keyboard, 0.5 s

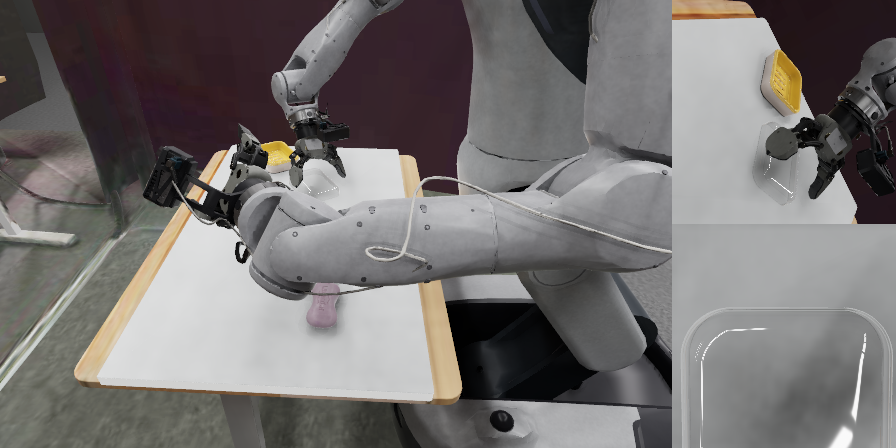R -33 508 875, 27 77 -58, -87 -6 -49, 120. L -169 298 558, -53 8 85, 46 -81 36, 120. Camera 544, 0 58 81, 100 0 0

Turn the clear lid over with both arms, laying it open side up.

R> f14
